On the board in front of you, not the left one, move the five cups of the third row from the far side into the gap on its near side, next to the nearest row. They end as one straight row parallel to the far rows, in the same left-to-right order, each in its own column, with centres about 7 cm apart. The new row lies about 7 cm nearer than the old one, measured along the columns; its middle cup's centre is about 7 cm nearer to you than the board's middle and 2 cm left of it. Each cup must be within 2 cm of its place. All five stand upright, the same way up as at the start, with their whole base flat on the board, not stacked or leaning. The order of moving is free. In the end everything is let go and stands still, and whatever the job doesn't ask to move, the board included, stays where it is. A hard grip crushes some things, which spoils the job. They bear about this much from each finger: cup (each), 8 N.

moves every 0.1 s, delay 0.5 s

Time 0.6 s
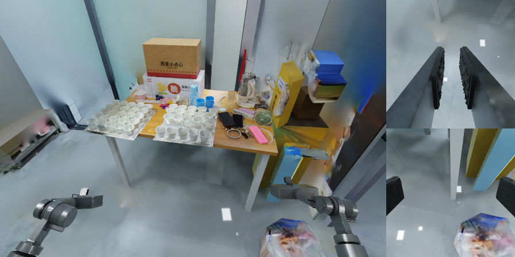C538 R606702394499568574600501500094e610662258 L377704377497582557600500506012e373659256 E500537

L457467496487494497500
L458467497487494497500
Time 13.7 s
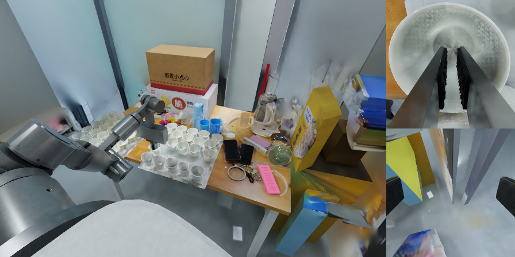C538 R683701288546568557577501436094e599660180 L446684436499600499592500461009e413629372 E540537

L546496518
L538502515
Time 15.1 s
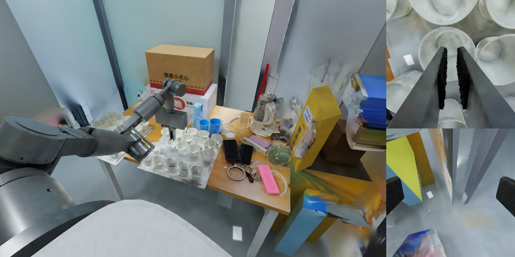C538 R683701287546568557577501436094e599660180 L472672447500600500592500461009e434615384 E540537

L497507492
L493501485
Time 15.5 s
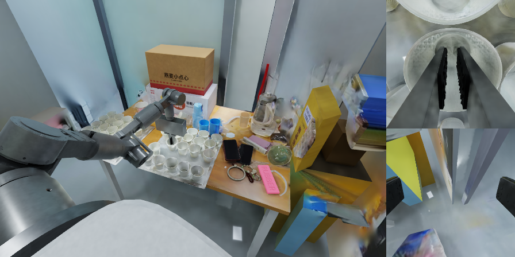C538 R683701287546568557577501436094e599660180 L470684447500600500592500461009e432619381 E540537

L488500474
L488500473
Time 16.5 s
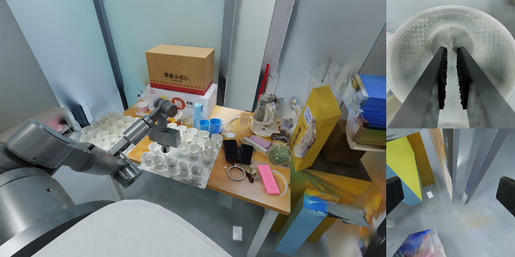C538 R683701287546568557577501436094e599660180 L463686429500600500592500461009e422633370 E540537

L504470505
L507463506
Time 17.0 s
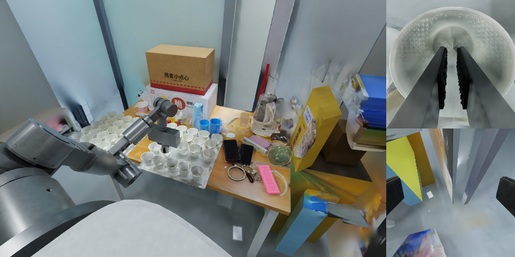C538 R683701287546568557577501436094e599660180 L462684429499600499592500461009e422632370 E540537

L543496514
L536502511
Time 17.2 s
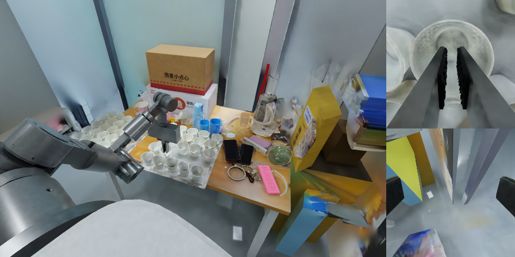C538 R683701287546568557577501436094e599660180 L463677430499600499592500461009e424629373 E540537

L528505509
L514503505
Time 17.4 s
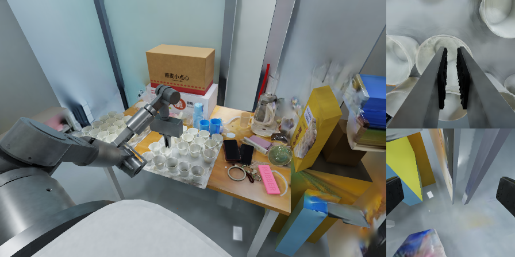C538 R683701287546568557577501436094e599660180 L468671432500600499592500461009e429625376 E540537

L503501501
hold
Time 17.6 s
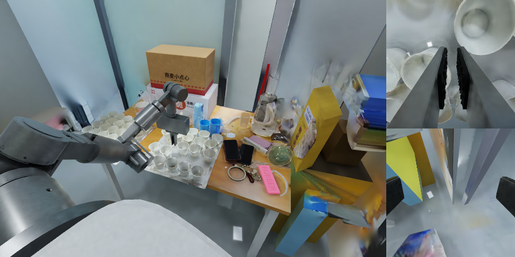C538 R683701287546568557577501436094e599660180 L477670435500600499592500461009e435622379 E540537

hold
L498512499
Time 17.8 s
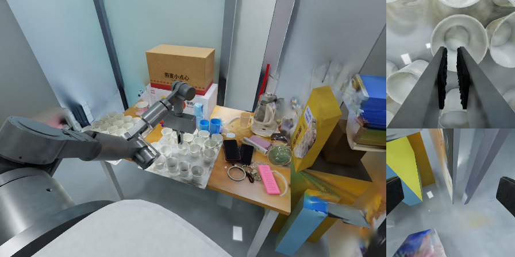C538 R683701287546568557577501436094e599660180 L485671438500600499592500461009e442618380 E540537

L496523499
L496531498
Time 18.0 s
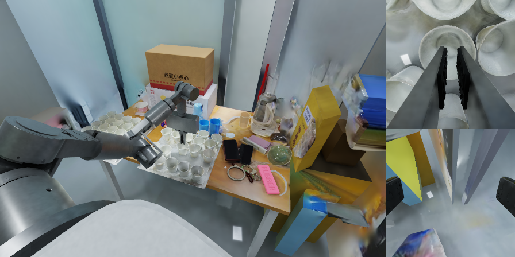C538 R683701287546568557577501436094e599660180 L487671438500600500592500461009e443618380 E540537

L498535499
L499527499
L499517499
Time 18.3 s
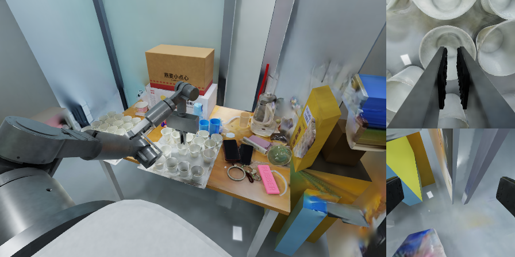C538 R683701287546568557577501436094e599660180 L487672438500600500592500461009e443618380 E540537

L497508493
L495501486
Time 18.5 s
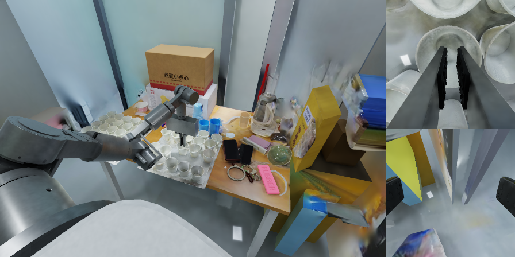C538 R683701287546568557577501436094e599660180 L486677438500600500592500461009e442620379 E540537

L493500480
L492500477
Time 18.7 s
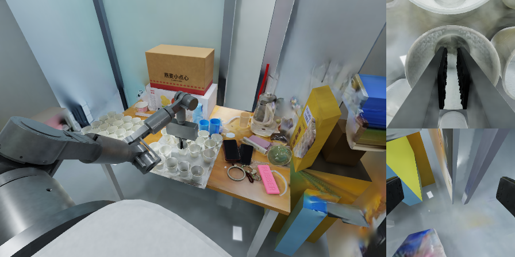C538 R683701287546568557577501436094e599660180 L485684438500600500592500461009e441622377 E540537

L491500476
L491500476
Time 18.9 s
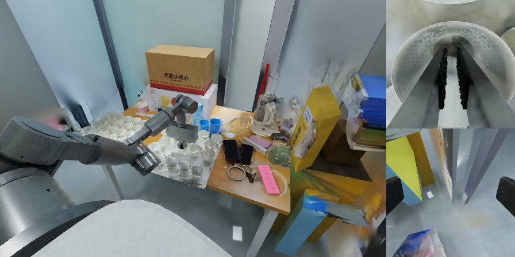C538 R683701287546568557577501436094e599660180 L485687437500600500592500461009e441624376 E540537

L493500482
L495501487
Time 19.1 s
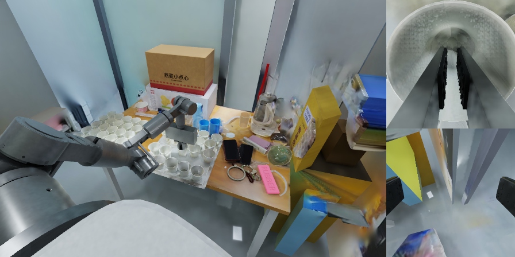C538 R683701287546568557577501436094e599660180 L484687434500600500592500461009e439627374 E540537

L497501494
L499501498
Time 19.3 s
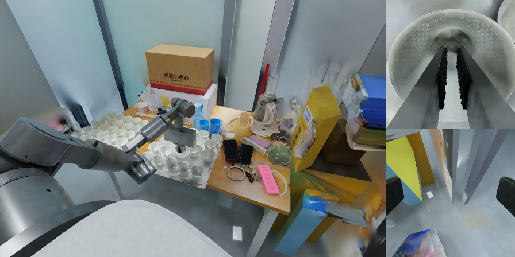C538 R683701287546568557577501436094e599660180 L482686427500600500592500461009e436631371 E540537

hold
hold
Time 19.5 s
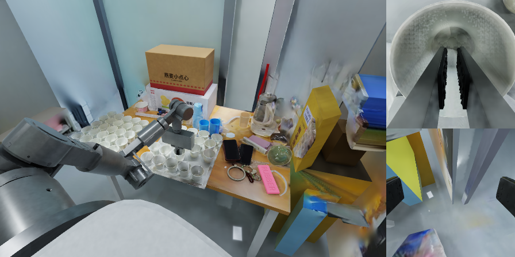C538 R683701287546568557577501436094e599660180 L480686424500600500592500461009e435633369 E540537

L501491501
L501481503
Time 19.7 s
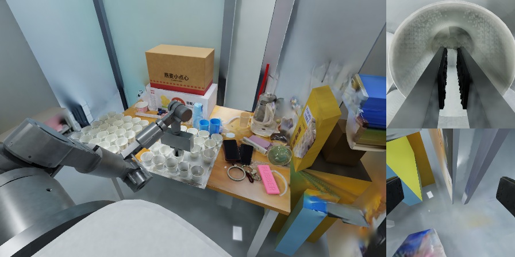C538 R683701287546568557577501436094e599660180 L480686422500600500592500461009e434635368 E540537

L504470506
L507462508
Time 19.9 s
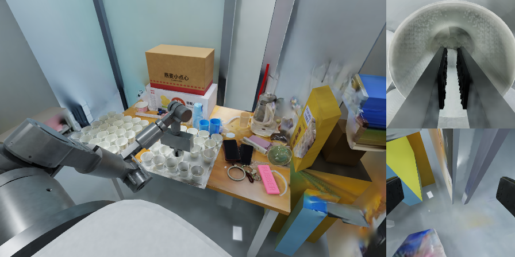C538 R683701287546568557577501436094e599660180 L479686422500600500592500461009e434635367 E540537

L519470511
L530481513
L539490515
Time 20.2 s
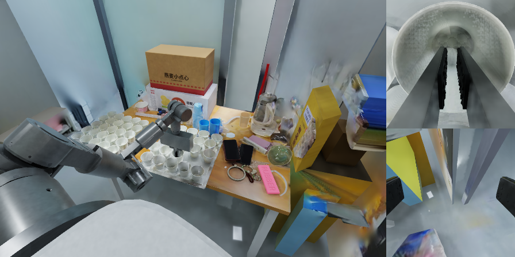C538 R683701287546568557577501436094e599660180 L479684421499600499592500461009e434634368 E540537

L544496517
L536501514
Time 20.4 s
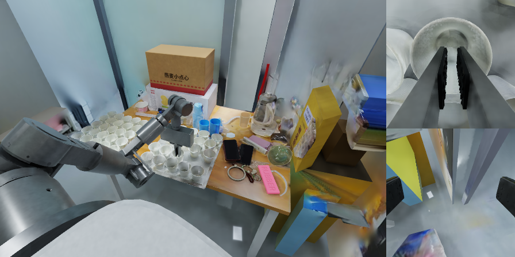C538 R683701287546568557577501436094e599660180 L481675423499600499592500461009e437630372 E540537

L528504511
L514503505
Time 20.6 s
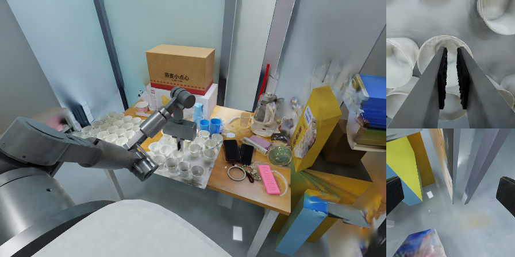C538 R683701287546568557577501436094e599660180 L485671426499600499592500461009e441626374 E540537

L504500501
hold
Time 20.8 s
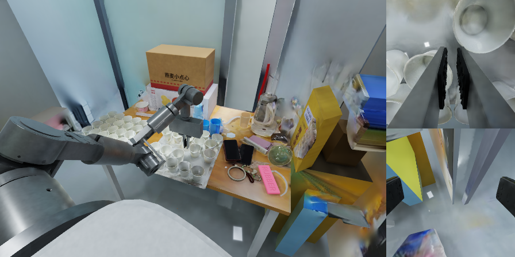C538 R683701287546568557577501436094e599660180 L494670429499600499592500461009e448622376 E540537

hold
hold
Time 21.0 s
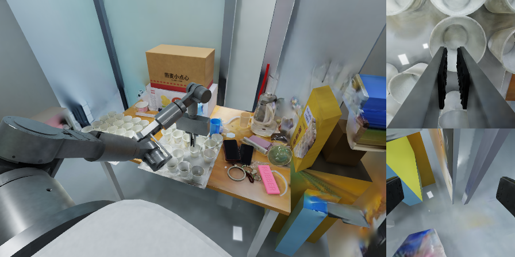C538 R683701287546568557577501436094e599660180 L501670432500600500592500461009e453617378 E540537

hold
L498512500
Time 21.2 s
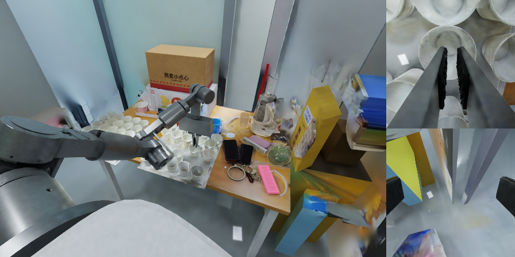C538 R683701287546568557577501436094e599660180 L503671432500600499592500461009e455616378 E540537

L496524500
L496532499
L497535500
L499527499
L500517499
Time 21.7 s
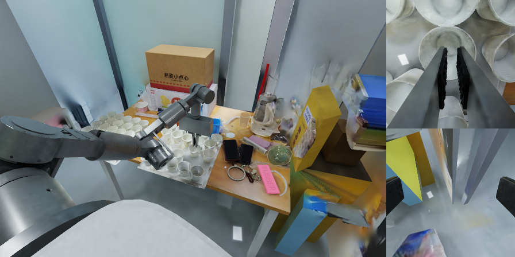C538 R683701287546568557577501436094e599660180 L503671433500600500592500461009e455616378 E540537

L498507493
L495501485
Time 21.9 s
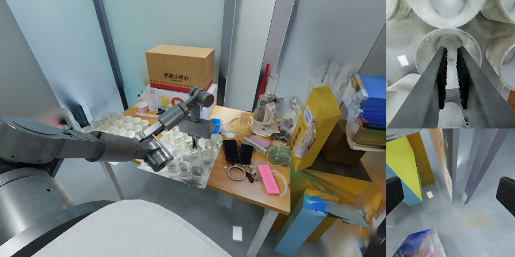C538 R683701287546568557577501436094e599660180 L503677433500600500592500461009e454618377 E540537

L492500479
L491500475
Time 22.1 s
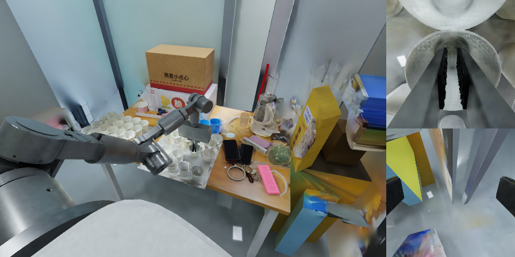C538 R683701287546568557577501436094e599660180 L502684433500600500592500461009e453621376 E540537

L491500473
L491500473
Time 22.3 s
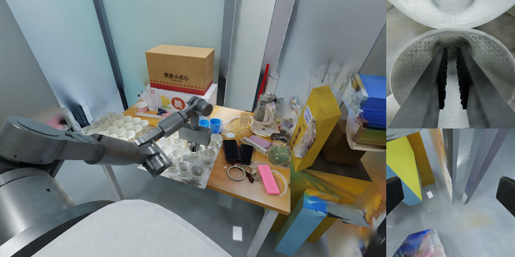C538 R683701287546568557577501436094e599660180 L502687432500600500592500461009e453622374 E540537

L493501480
L495501486
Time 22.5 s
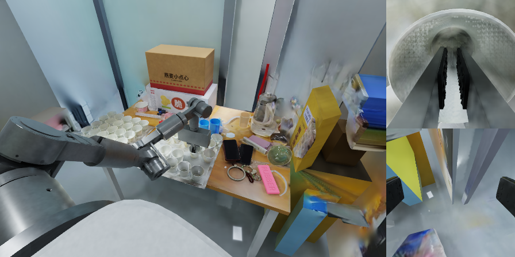C538 R683701287546568557577501436094e599660180 L501687429500600500592500461009e451625372 E540537

L497500493
L499501498
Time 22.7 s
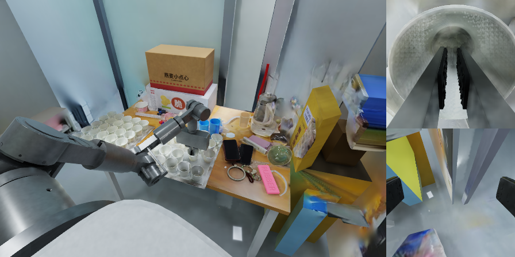C538 R683701287546568557577501436094e599660180 L499686423500600500592500461009e449630369 E540537

hold
hold
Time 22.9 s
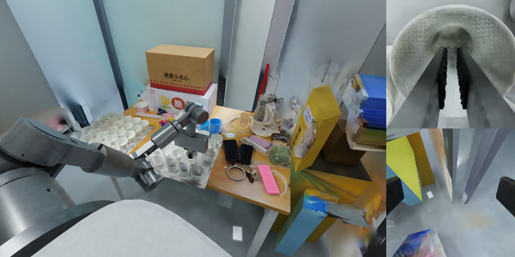C538 R683701287546568557577501436094e599660180 L497686418500600500592500461009e447633367 E540537

L501490501
L502480503
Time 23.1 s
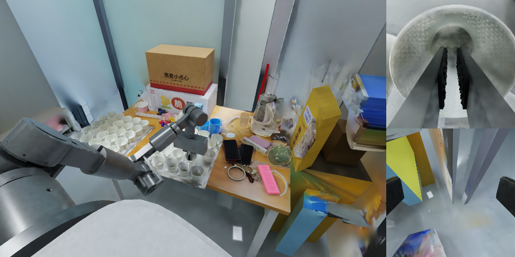C538 R683701287546568557577501436094e599660180 L496686416500600500592500461009e446635365 E540537

L505469506
L507462506
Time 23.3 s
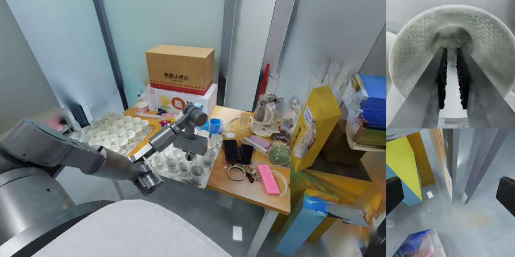C538 R683701287546568557577501436094e599660180 L496686415500600500592500461009e446635365 E540537

L521470508
L534480510
L543490510
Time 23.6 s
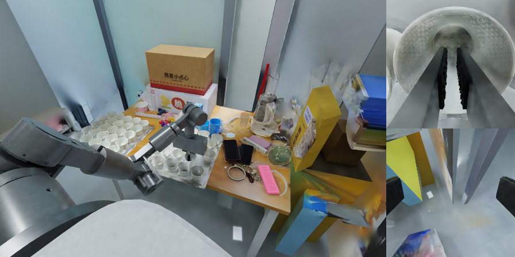C538 R683701287546568557577501436094e599660180 L496684415499600499592501461009e446634366 E540537

L548497512
L539502509
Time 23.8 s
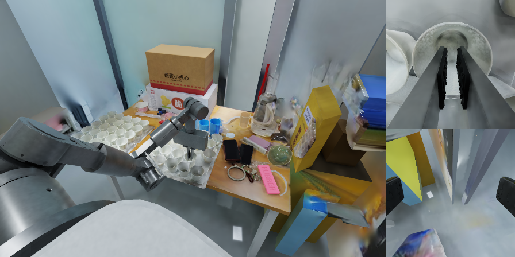C538 R683701287546568557577501436094e599660180 L497677416499600499592501461009e449631368 E540537

L531504507
L516503504
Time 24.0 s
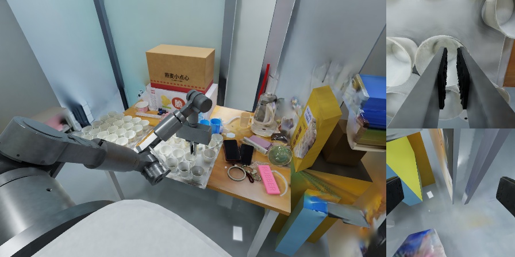C538 R683701287546568557577501436094e599660180 L502671418499600499592500461009e454626371 E540537

L504500501
hold
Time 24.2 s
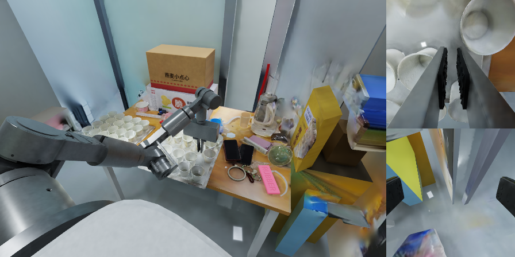C538 R683701287546568557577501436094e599660180 L512670421499600499592500461009e461621372 E540537

hold
hold
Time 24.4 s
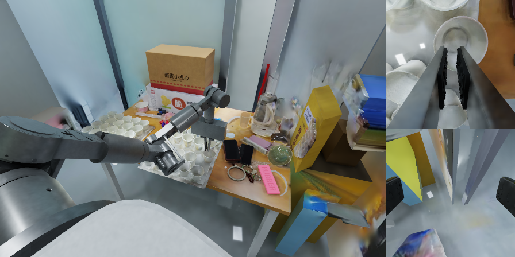C538 R683701287546568557577501436094e599660180 L520670423500600500592500461009e467616373 E540537

L497500499
L494499499
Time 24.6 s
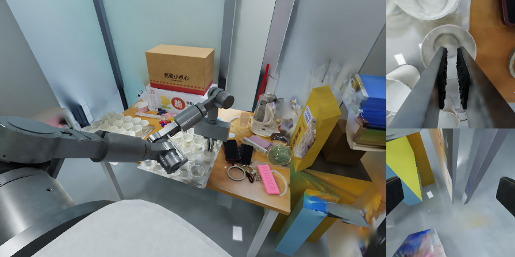C538 R683701287546568557577501436094e599660180 L522671423500600499592500461009e469614373 E540537

L495511499
L497524499
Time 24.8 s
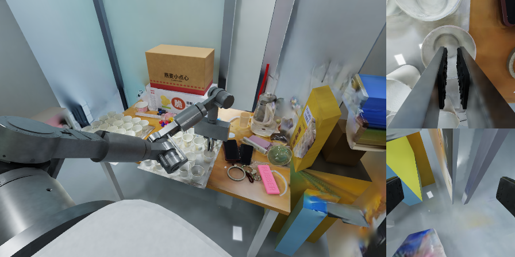C538 R683701287546568557577501436094e599660180 L522671423500600499592500461009e469614373 E540537

L498532499
L499536499
L499527500
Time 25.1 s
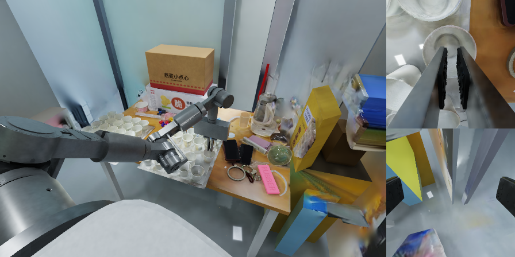C538 R683701287546568557577501436094e599660180 L522670423500600500592500461009e468614373 E540537

L499517499
L496507493
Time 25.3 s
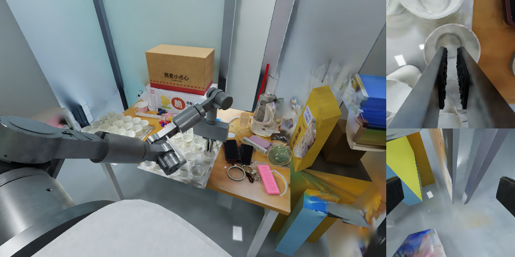C538 R683701287546568557577501436094e599660180 L521673423500600500592500461009e467616372 E540537

L493501488
L490500483
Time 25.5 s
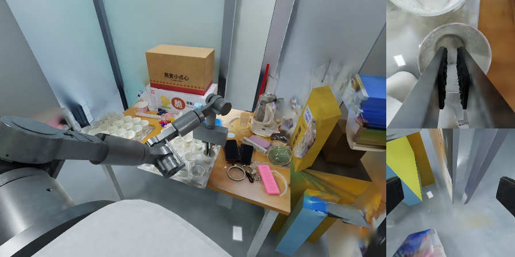C538 R683701287546568557577501436094e599660180 L520680423500600500592500461009e466619371 E540537

L488500479
L487500478
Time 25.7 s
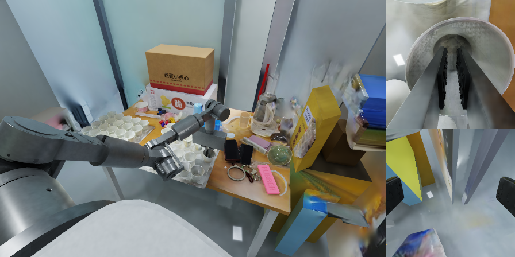C538 R683701287546568557577501436094e599660180 L520686423500600500592500461009e465621370 E540537

L487500478
L490501483
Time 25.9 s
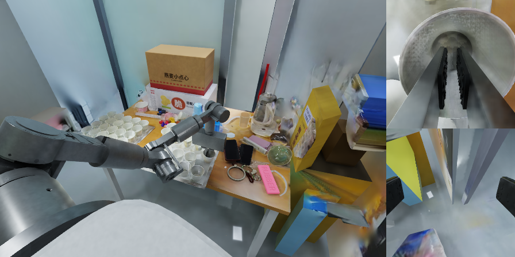C538 R683701287546568557577501436094e599660180 L519686421500600500592500461009e465623369 E540537

L493501488
L496500494
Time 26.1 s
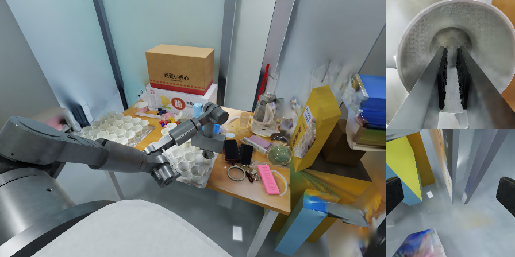C538 R683701287546568557577501436094e599660180 L517686417500600500592500461009e462626367 E540537

hold
hold
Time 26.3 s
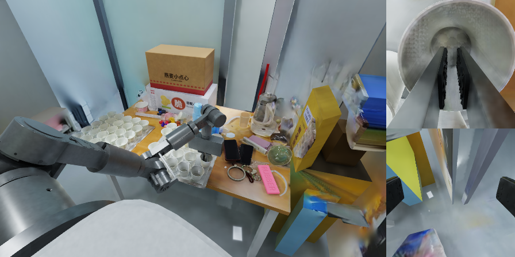C538 R683701287546568557577501436094e599660180 L515686412500600500592500461009e460630364 E540537

hold
L502491502
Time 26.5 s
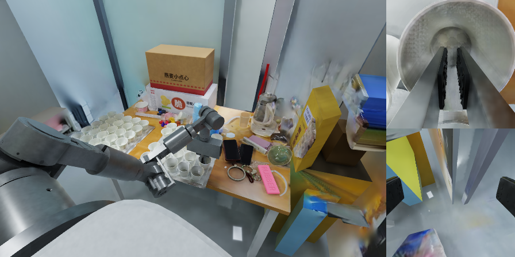C538 R683701287546568557577501436094e599660180 L513686409500600500592500460009e458633362 E540537

L503481503
L505469505
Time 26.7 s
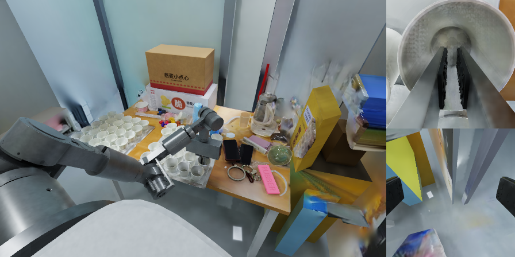C538 R683701287546568557577501436094e599660180 L512686408500600500592500460009e458634361 E540537

L507461505
L506460498
L503462490
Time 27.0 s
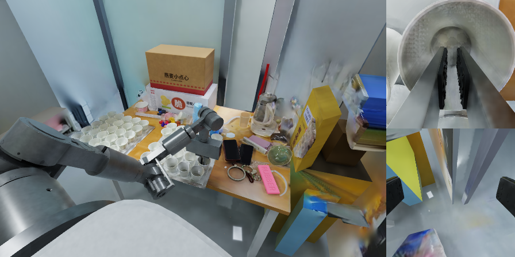C538 R683701287546568557577501436094e599660180 L512685408499600500592500461009e458634362 E540537

L504471478500500500540
L505479469500500500540
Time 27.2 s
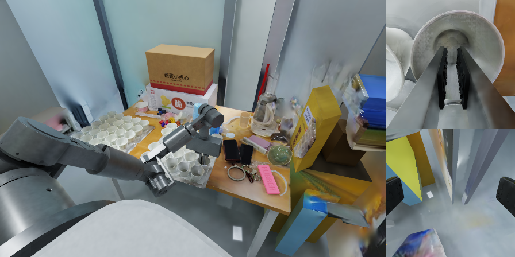C538 R683701287546568557577501436094e599660180 L512680409499600500592501461009e459631363 E540537

L505487465500500500540
L505494463500500500540
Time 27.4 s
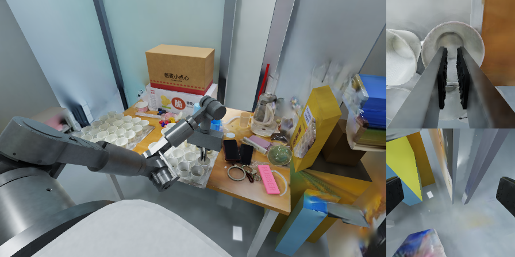C538 R683701287546568557577501436094e599660180 L513672410499600500592501461009e462628365 E540537

L505498470500501500531
L504499478500501500511
